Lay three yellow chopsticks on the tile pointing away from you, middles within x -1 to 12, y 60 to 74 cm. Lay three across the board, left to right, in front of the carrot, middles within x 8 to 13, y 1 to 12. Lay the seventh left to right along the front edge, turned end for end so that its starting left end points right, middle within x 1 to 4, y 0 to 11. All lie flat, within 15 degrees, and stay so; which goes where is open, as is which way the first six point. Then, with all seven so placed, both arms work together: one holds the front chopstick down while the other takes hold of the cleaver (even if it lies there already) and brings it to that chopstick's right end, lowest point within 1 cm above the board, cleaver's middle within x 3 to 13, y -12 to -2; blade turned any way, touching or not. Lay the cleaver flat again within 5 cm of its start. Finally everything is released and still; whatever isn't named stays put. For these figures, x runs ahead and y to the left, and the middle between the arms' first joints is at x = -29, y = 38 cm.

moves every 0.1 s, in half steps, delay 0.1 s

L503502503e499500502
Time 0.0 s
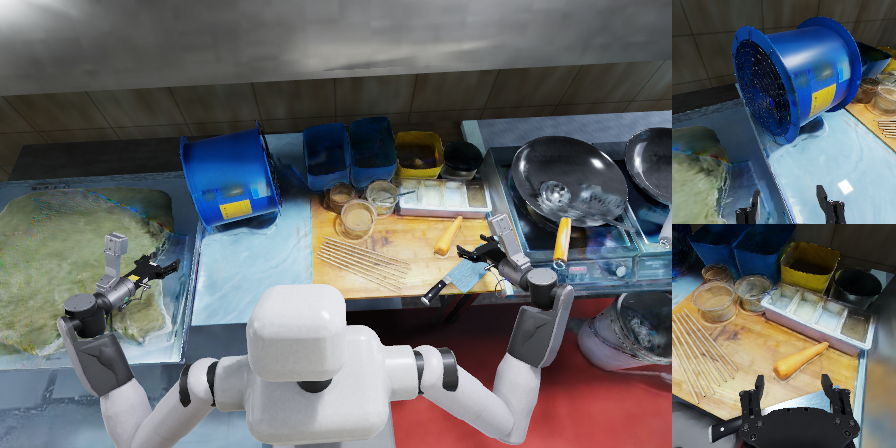C560 R590754384466560572590500543070e591757270 L377751373530554579594497467070e385757259

L516506508500504500500e500504508
L539512518499512498500e499508518
L557518527499516496500e497510528
L571522535499520498500e497512534
L589526540497524497500e497512543
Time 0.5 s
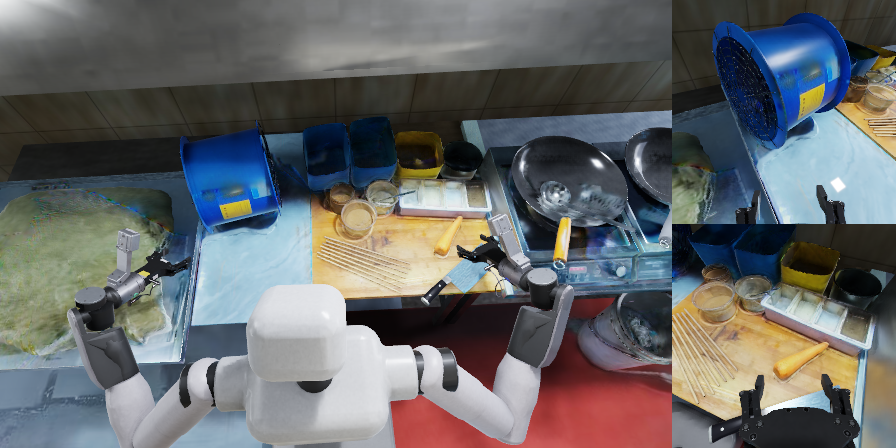C560 R590754384466560572590500543070e591757270 L385755377537554575591495460070e384759262

L605526540497530497500e495512550
L616526538496532499500e496512555
L625524535498534501500e497510559
L631522528497538503500e498508564
L634524518498540508500e497504565
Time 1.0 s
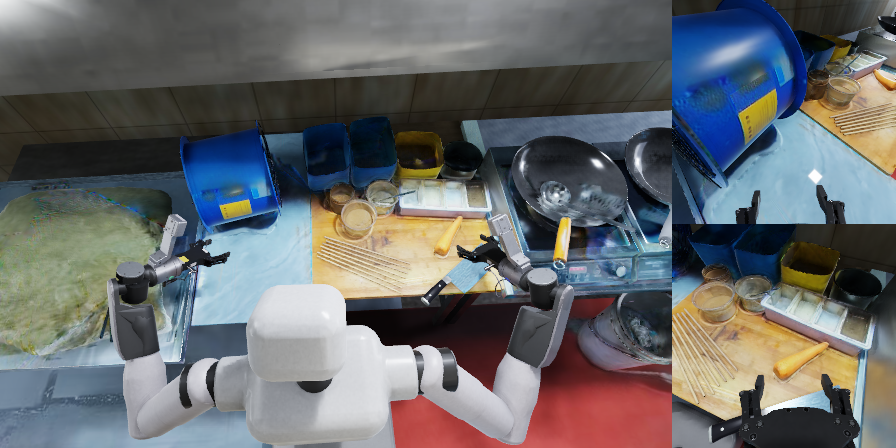C560 R590754384466560572590500543070e591757270 L413762386555557561577492437070e384761275

L631522511497538510500e497500565
L628524502497538510500e496496563
L619524496499538512500e497492561
L606526488498538514500e497490559
L596526481498534516500e498488557
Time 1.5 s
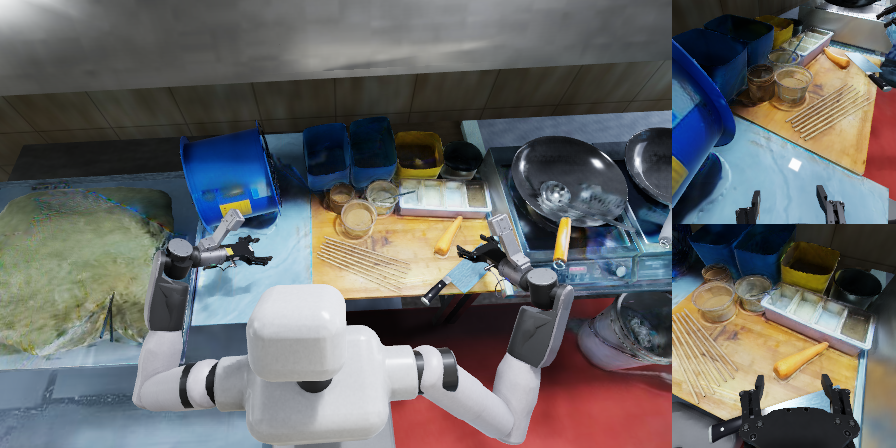C560 R590754384466560572590500543070e591757270 L446770386567564537550497414070e383761291

L580526479500530516500e498486549
L566526478500528515500e497486543
L553522481501524513500e499486537
L539520483499518512500e498488531
L526516486499514510500e498490524
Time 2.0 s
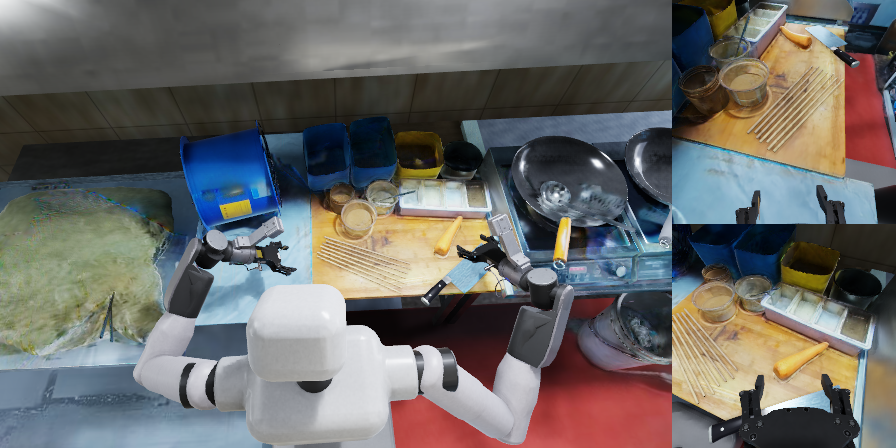C560 R590754384466560572590500543070e591757270 L461775381566572523531501405070e383758300

L514510493500508506500e498494514
L504504499e499498504
hold
hold
hold
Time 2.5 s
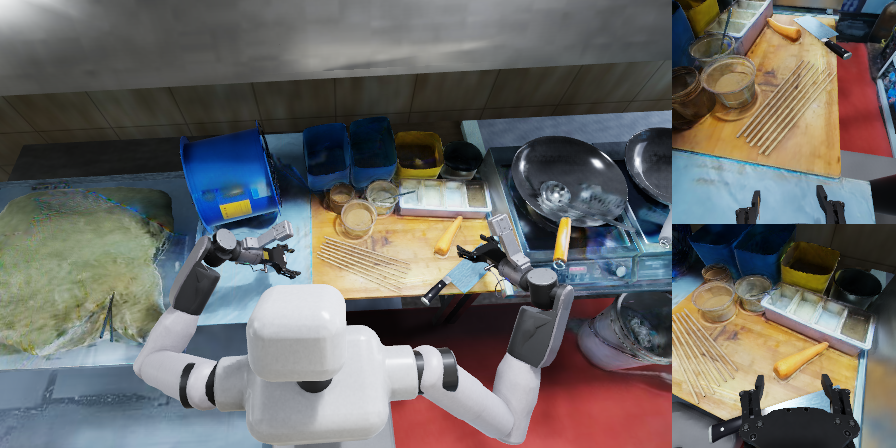C560 R590754384466560572590500543070e591757270 L464777380564574519527502404070e383757304

hold
L506500502500502500500e503502505
L530504504497506497500e513504520
L563508506496514493500e529508541
L594510506494522490500e542508561
L619512502494528492500e556502579
L635512496495534497500e569492594
